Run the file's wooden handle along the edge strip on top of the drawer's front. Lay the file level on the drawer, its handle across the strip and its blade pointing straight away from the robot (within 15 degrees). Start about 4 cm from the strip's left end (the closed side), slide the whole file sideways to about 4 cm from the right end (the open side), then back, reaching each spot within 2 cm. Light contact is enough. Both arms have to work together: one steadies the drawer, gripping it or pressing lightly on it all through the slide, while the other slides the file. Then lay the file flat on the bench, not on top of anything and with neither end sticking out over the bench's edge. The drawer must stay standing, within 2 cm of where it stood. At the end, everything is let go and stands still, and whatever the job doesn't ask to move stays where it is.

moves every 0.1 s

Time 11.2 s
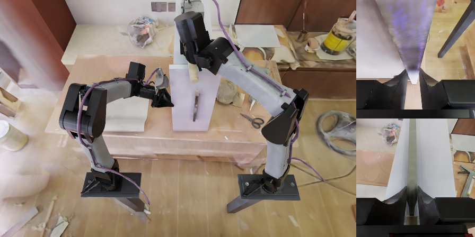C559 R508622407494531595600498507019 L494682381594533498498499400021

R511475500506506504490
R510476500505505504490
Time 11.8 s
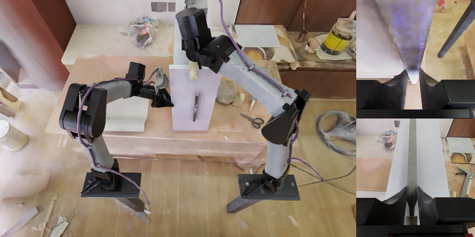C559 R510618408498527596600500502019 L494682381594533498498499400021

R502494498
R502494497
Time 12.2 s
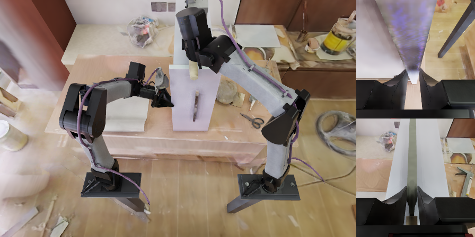C559 R510617408498527596600500502019 L494682381594533498498499400021

R502496498
hold
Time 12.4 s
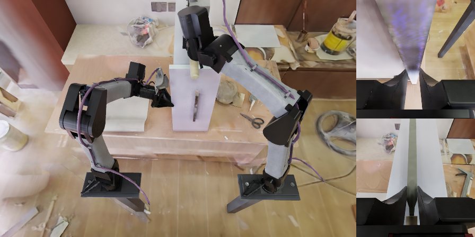C559 R511615407498525597600501502019 L494682381594533498498499400021

R499503500
R498505500
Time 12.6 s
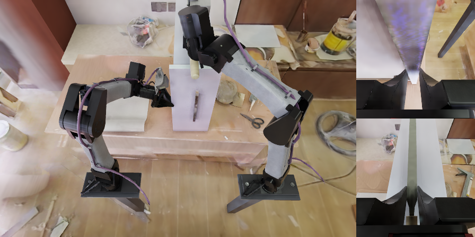C559 R511615407498525597600502502019 L494682381594533498498499400021

R499505501
R498505501
R498505500
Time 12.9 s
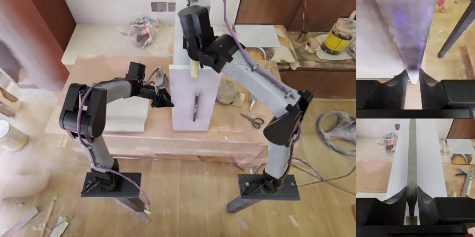C559 R511615407498525597600501502019 L494682381594533498498499400021

R498504500
R499504500
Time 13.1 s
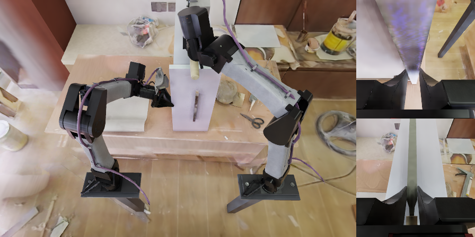C559 R511616407498526597600501502019 L494682381594533498498499400021

R499502500
hold
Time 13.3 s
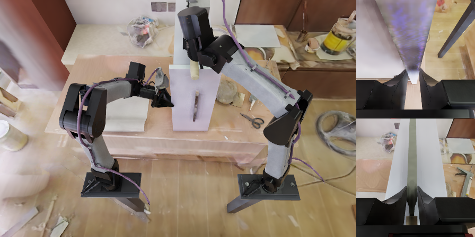C559 R511616407498526597600501502019 L494682381594533498498499400021

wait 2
R495501500
R491503500
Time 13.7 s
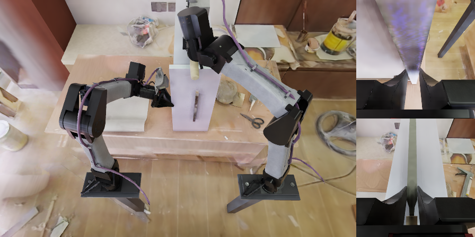C559 R511616407498526597600501502019 L494682381594533498498499400021

R481506500
R473509502500501500490
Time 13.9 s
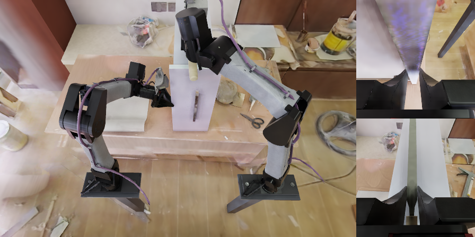C559 R509616406497526597600501503019 L494682381594533498498499400021

R472513504
R476519505500503499490
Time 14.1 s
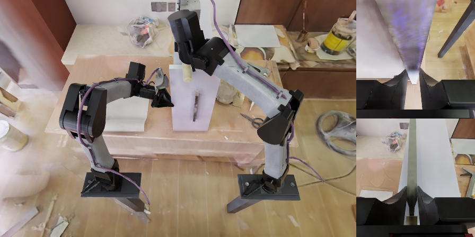C559 R504617406495525597600502505019 L494682381594533498498499400021

R486520506500504499490
R493517507500505500490
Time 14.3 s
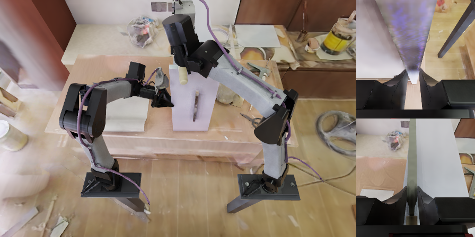C559 R501619406495525597600502505019 L494682381594533498498499400021

R499517506500505499490
R500522506499504498490
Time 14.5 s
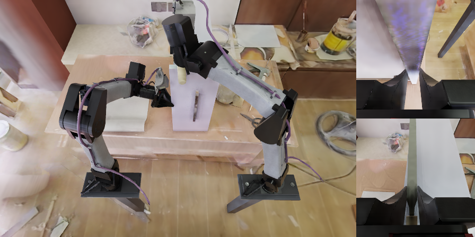C559 R500620406496525597600503504019 L494682381594533498498499400021

R504522505498503497490
R509514503499503498490
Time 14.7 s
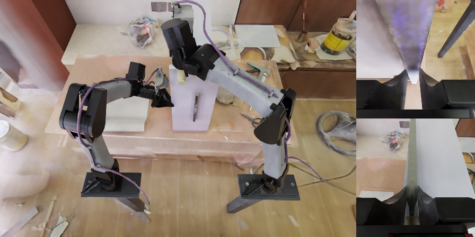C559 R500623407496525597600502503019 L494682381594533498498499400021

R521508502
R532505501
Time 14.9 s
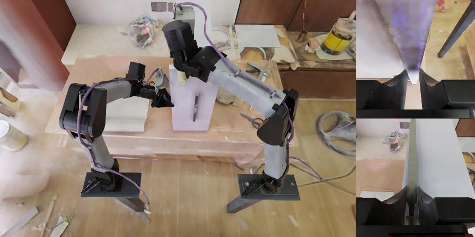C559 R502623406496524597600503503019 L494682381594533498498499400021

R540506502498502497490
R543506505498502497490
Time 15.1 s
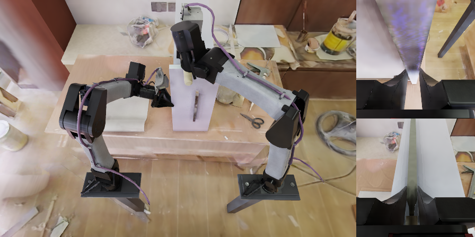C559 R508623405497524597600504502019 L494682381594533498498499400021

R542506505498501497490
R540506504498500497490
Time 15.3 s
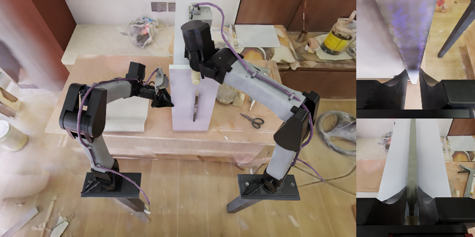C559 R514623406498525597600504501019 L494682381594533498498499400021

R538505503498499496490
R537505503499499497490
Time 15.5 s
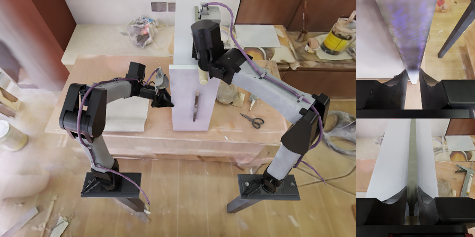C559 R520623406499525597600504501019 L494682381594533498498499400021

R530505503499499497490
R523505502498499497490
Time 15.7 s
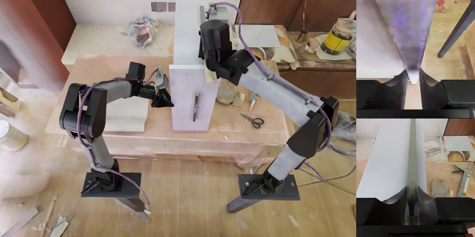C559 R525623406499525597600504500019 L494682381594533498498499400021

R508505503498499497490
R497504502498498497490
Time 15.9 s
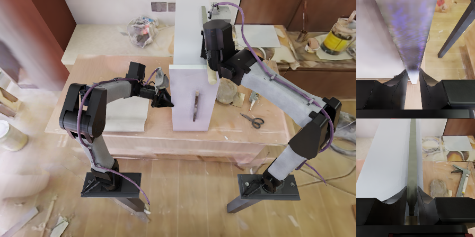C559 R526624406499525597600503500019 L494682381594533498498499400021

R485504502499499498490
R474504503
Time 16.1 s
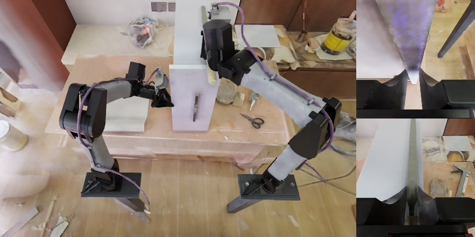C559 R526624406499525597600503500019 L494682381594533498498499400021

R465504504
R461503506
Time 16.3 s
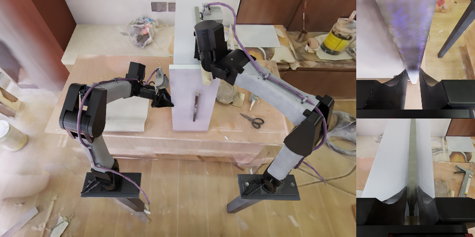C559 R519624405496525597600502503019 L494682381594533498498499400021

R463504507
R465503508500503499490
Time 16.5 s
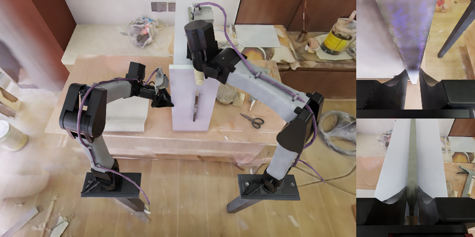C559 R512624405496526597600501504019 L494682381594533498498499400021

R466503507500504499490
R467503507500504500490
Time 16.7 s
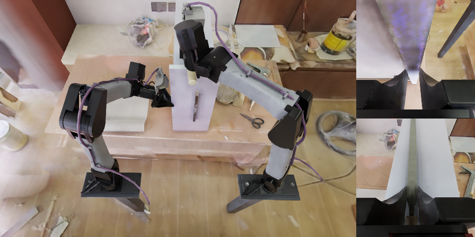C559 R507624406496526596600500504019 L494682381594533498498499400021

R474503507500504500490
R481503506500504500490
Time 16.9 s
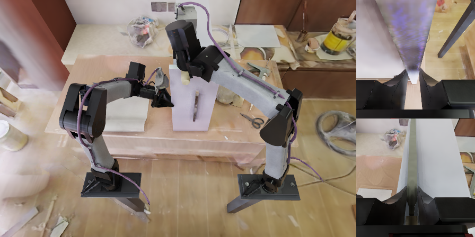C559 R502624406496526596600500504019 L494682381594533498498499400021

R491502506501504500490
R496503506501504500490
